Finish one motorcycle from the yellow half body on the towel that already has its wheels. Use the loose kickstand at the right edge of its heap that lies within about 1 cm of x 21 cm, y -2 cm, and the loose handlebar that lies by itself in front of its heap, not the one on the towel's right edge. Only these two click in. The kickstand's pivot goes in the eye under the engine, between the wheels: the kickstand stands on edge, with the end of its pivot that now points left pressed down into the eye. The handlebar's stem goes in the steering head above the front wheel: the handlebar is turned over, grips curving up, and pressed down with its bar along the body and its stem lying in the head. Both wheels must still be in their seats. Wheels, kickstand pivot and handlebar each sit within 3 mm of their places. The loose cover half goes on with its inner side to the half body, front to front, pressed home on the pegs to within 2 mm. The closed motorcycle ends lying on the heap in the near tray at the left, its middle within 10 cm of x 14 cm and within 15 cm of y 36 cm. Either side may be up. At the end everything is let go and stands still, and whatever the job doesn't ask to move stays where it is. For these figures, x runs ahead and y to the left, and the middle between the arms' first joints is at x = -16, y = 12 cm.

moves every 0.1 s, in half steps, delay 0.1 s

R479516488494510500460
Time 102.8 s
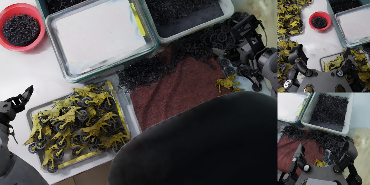C582 R567687329450557565578498562121e604678213 L399683286489556582599500512121e457680184

R456530474485518499460
R441530467484516503460
R441530469486518504460
R439534467485520501466
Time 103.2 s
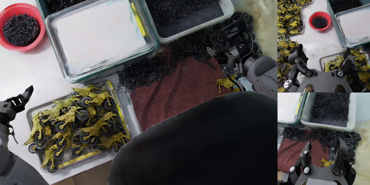C582 R560694325460564566587502550065e597679210 L399683286489556582599500512121e457680184

R439530467484516503480
R439530467484516503494
R439532469485520501500
R439528469486518504500
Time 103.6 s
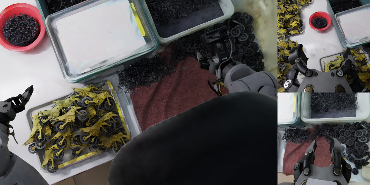C582 R551700320469570564592506538045e588679206 L399683286489556582599500512121e457680184

R439532469484518503500
R439536467482520502500
R439532469484516503500
R441532469484518503500e470500500
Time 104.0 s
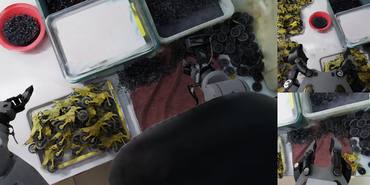C582 R539708313479578560597510522045e578679204 L399683286489556582599500512121e457680184

R439536469484520503500e474502508
R440534471487516502500
R463518483491508501500e495506513 Le500500500
R467518485491508501500e496508518
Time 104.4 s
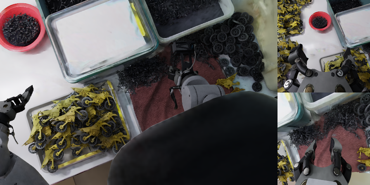C582 R530714308485583554599513508045e573679204 L399683286489556582599500512121e457680184

R481512494496506499500e508510520 Le500500500
R471520486494506500500
R484512492e505508516 Le500500500
R476516490494506500500
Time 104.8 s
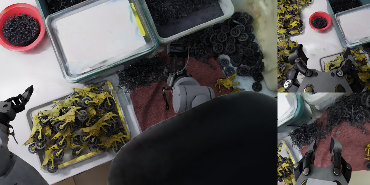C582 R526716306488584552599512503045e573680207 L399683286489556582599500512121e457680184

R489508496e506508519 Le500500500
R480512491494504500500
R487508495
R487514500
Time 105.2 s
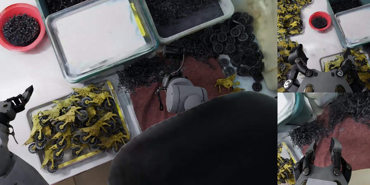C582 R523719304490586549599512499045e573681210 L399683286489556582599500512121e457680184

R492516506499502502500
R496518507
R496514505
R498512506
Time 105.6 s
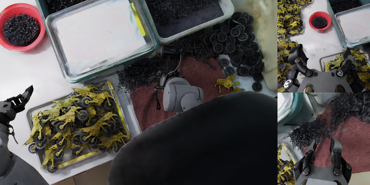C582 R522722306490586549599512498045e572681210 L399683286489556582599500512121e457680184

R496512505498502499500
R498512506
R496510505
R499506504
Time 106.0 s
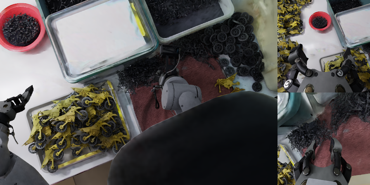C582 R522724306491587549599512497045e571682211 L399683286489556582599500512121e457680184

hold
hold
hold
R500500500500500500470e510504508 Le500500500
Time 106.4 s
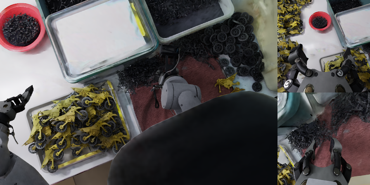C582 R522724307491587549599512497045e571682212 L399683286489556582599500512121e457680184

R497502501501500492470
R497506501504498482480
R492510504503498486500
R492512504500500494500
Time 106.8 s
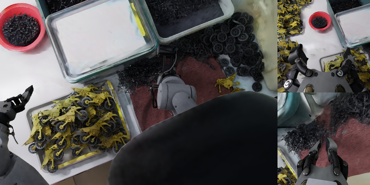C582 R522725307497586550600505498016e571682214 L399683286489556582599500512121e457680184

R497506503
R499506504
R501508504
R501508504
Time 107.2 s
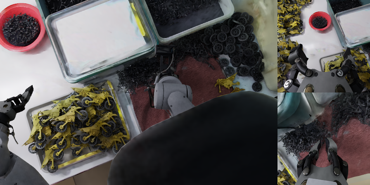C582 R521727308499587550600503497016e570682215 L399683286489556582599500512121e457680184

R501508504
R501508504
R501506503
hold
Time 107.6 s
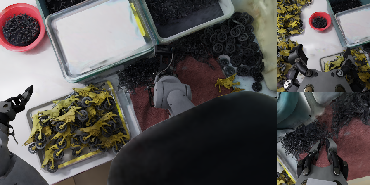C582 R521728309499587550600503497016e570683215 L399683286489556582599500512121e457680184

hold
hold
R504502501
R501502503
Re506502506 Le500500500
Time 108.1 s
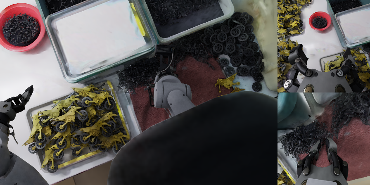C582 R521728309499587550600503497016e570683216 L399683286489556582599500512121e457680184

R501502503
R499504502499500502500
R499504502
R501504503499502502500e489496494
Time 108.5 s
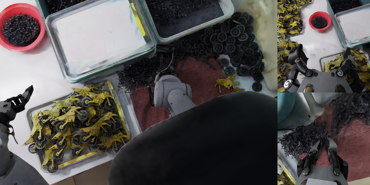C582 R521729309498587550600504497016e570683216 L399683286489556582599500512121e457680184

R501504503e487496494
R500506500497504501500
R501504498
R503502499
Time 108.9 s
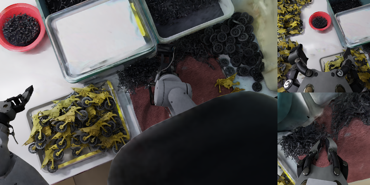C582 R521729310499587550600504495016e569683215 L399683286489556582599500512121e457680184

R503502497
R505502497
R505502497
R505502497
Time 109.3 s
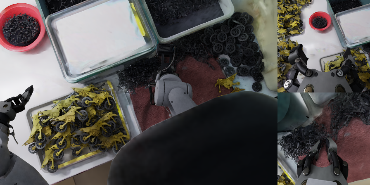C582 R522729310499587550600504495016e569682215 L399683286489556582599500512121e457680184

R505502497
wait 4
R499498496
R499498496e511502506 Le500500500
R499494496
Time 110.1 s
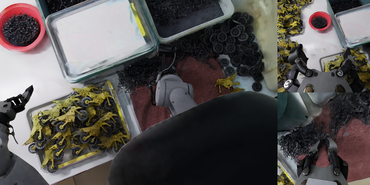C582 R522729309499587550600504495016e570683215 L399683286489556582599500512121e457680184

R497494497494496504495
R493494496489492507495
R492498499484488509500
R491502501482488511500e495504521
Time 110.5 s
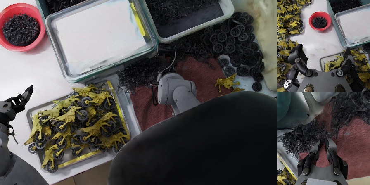C582 R521729308492590543600509500011e571683217 L399683286489556582599500512121e457680184

R499500504489494507500e494502513
hold
hold
hold
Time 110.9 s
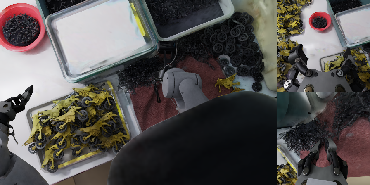C582 R521729308488592538599512502011e570684219 L399683286489556582599500512121e457680184

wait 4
R497500503
R496502505501500498500
R499506504
R499506502
R498506499
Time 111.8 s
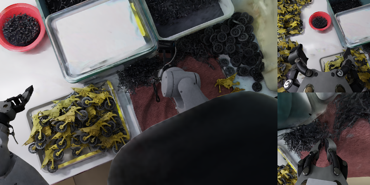C582 R520729309489592538599511502011e570684220 L399683286489556582599500512121e457680184

R499506502
R500506500
R499506502
R500506500
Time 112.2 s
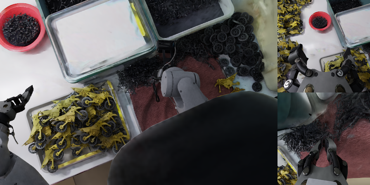C582 R520730309489592538599511503011e570684220 L399683286489556582599500512121e457680184

R500504500
hold
hold
hold
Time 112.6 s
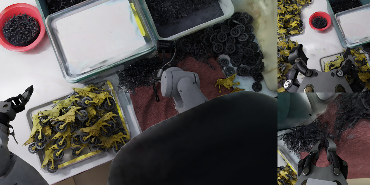C582 R520730310489592538599511502011e570684220 L399683286489556582599500512121e457680184

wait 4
R500500500501502504500
R500500500499504508500
R501500498499504510500
R500500500499502510500
hold
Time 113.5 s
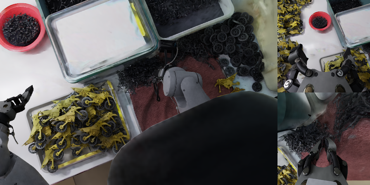C582 R520730310484591538599517500010e570684219 L399683286489556582599500512121e457680184

hold
hold
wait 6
R501500498500500500495
R501500498500500500495
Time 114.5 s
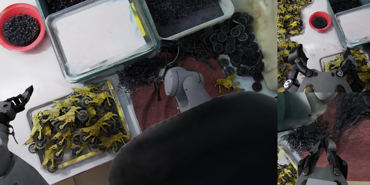C582 R520730310484591538599517500008e570683219 L399683286489556582599500512121e457680184

R499500497500500500495
R497498497499500502495
R497498497499500502495
R497500497500500500495
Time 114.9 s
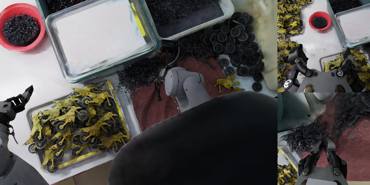C582 R521730310484591538598517500005e570683219 L399683286489556582599500512121e457680184

R496500499500500500505
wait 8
R496498499500496500500
R496498499500492500500
R496498499500490500500
R496498499500488500500
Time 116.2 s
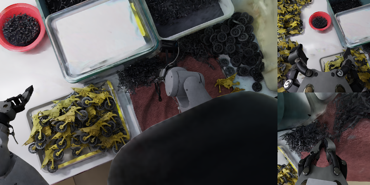C582 R521730310483591538599517503005e571684219 L399683286489556582599500512121e457680184

R496498499500486500500
R494498498500486500500
R494498498499486502500
R494498498499484502500
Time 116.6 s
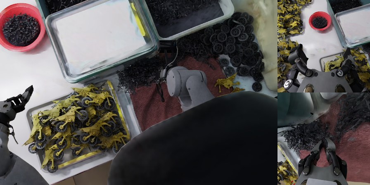C582 R520730310480591536598517512005e574684220 L399683286489556582599500512121e457680184

R494498500500484500500
R494498500500484500500
R496498501502490501500
R496498501
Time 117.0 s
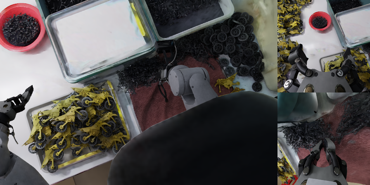C582 R520730309477591534596517521004e576685222 L399683286489556582599500512121e457680184

R496498501
R496498501
R496498501
R496498501
R496498501
R496498501
R496498501
R496498501
R496498501
R496498501
R496498501
R499492497500498500514
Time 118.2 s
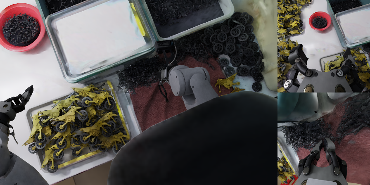C582 R520730309477591534596517521004e576685222 L399683286489556582599500512121e457680184

R501488496500498500505
R504482495500496500500
R508482496503496499500
R503484497504480495522
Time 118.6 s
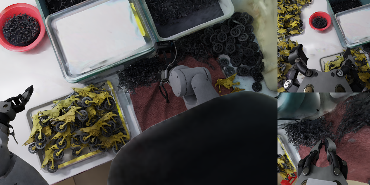C582 R520727308475591533596517523009e577685223 L399683286489556582599500512121e457680184

R499492496506466489522
R504494499506462487515
R504494499506462487500
R507496504505480491500
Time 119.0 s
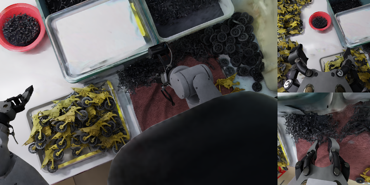C582 R518726305473592528587511548031e581685225 L399683286489556582599500512121e457680184

R508498509504496495500
R508500509
R508500507
R508500507
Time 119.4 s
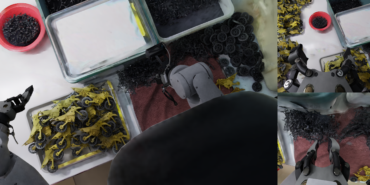C582 R518726305473592528586510550031e582685227 L399683286489556582599500512121e457680184

R506500506
R504500506
R503500503
hold
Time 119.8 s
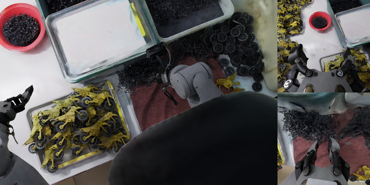C582 R519726306474592529586508550031e583685228 L399683286489556582599500512121e457680184

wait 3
R495500490497484501540
R490500480496470501540
R491498478496466501540
R489498477497466501525
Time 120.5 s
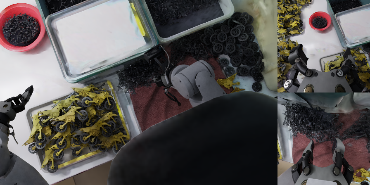C582 R518726302469593521577511563073e585685229 L399683286489556582599500512121e457680184

R494498487500480500513
R493500489498482499500e529498527
R490500486497478501500e533496534
R497504490500482500500
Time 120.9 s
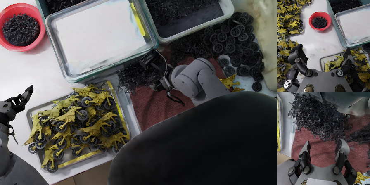C582 R516726299465593515566513574086e589685233 L399683286489556582599500512121e457680184

R497508495500490500500
R495510496e518496521
R496508499e521496526
R499510502
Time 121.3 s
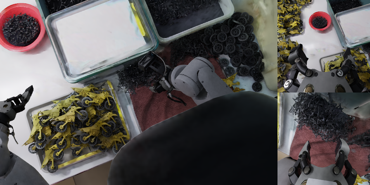C582 R515727299464593513563513577086e592684236 L399683286489556582599500512121e457680184

R497512501
R496510499
R498504499e514496520
Re514496520
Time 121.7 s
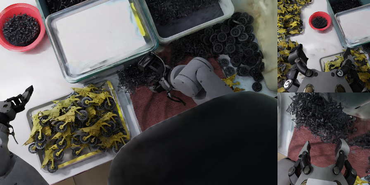C582 R514729299464592513563514577086e594684238 L399683286489556582599500512121e457680184

hold
hold
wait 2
R496502499
R496504499
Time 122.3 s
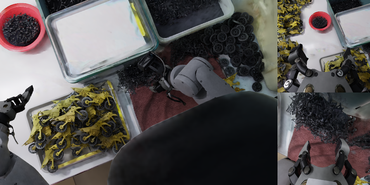C582 R515729299465593513562513577086e596684240 L399683286489556582599500512121e457680184

R496504499
R498506499e518494523
R497506501e522492529
R504506506
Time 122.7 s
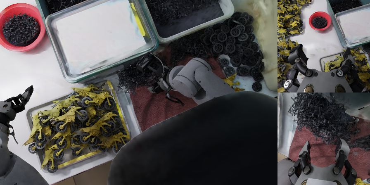C582 R514730299464592513562514577086e597683242 L399683286489556582599500512121e457680184

R501504503
R501504503
Re515492524
R501502503e519490530
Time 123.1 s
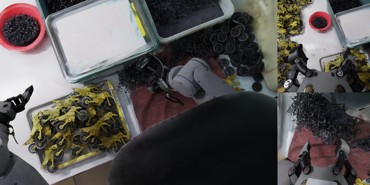C582 R513730299464592513563514577086e598682244 L399683286489556582599500512121e457680184

R502502501
hold
R500500500
Re513490525
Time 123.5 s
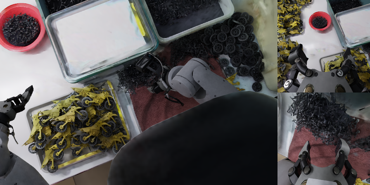C582 R513730299465593513562513577086e601681247 L399683286489556582599500512121e457680184

Re513490525
hold
hold
hold
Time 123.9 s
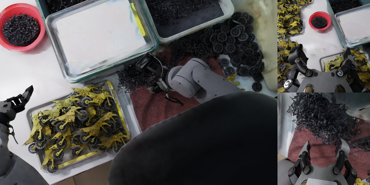C582 R513730299465593513562513577087e602680249 L399683286489556582599500512121e457680184

hold
hold
hold
hold
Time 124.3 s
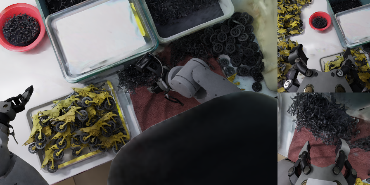C582 R513730299465593513562513577087e602680249 L399683286489556582599500512121e457680184

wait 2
R500496500
R500492500
R503492499
R506494500e518488523
R508498501e523484527
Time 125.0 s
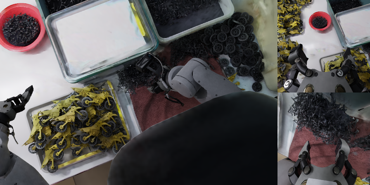C582 R513729298464593513563514577087e603680250 L399683286489556582599500512121e457680184

R511498506
R505496504
hold
hold
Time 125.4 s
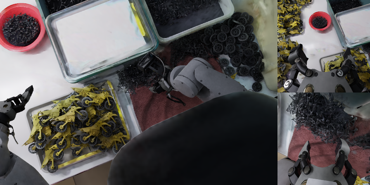C582 R515729299465593513562513577087e606678254 L399683286489556582599500512121e457680184

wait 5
R503496499497484497500
R503494499493470496500
R501498511495480496500
R497504516499492497500e504482539
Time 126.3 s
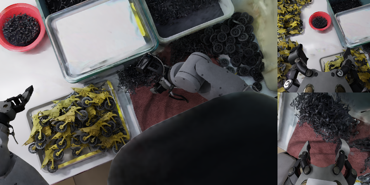C582 R515728299465594505552514584087e606676257 L399683286489556582599500512121e457680184

R496508507e511482535
R504510508
R504510501
R503510499
